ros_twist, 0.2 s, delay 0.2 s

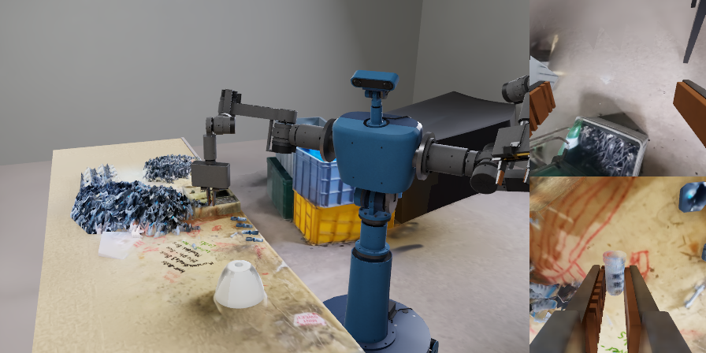R 403 -482 89, 0 -1 -100, -35 94 -1, 10. L 371 488 361, 67 0 -74, -38 -86 -35, 68. Base. Camera 1740 611 815, -79 -51 -34, -54 84 0

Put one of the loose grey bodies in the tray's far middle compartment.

right_twist: {linear: {x: -0.063, y: -0.141, z: 0.000}, angular: {x: 0.00, y: 0.00, z: 0.50}}
right_gripper: {position: 0.004}
left_twist: {linear: {x: 0.000, y: 0.000, z: 0.000}, angular: {x: 0.00, y: 0.00, z: 0.00}}
left_gripper: {position: 0.068}
cmd_vel: {linear: {x: 0.000, y: 0.000}, angular: {z: 0.00}}
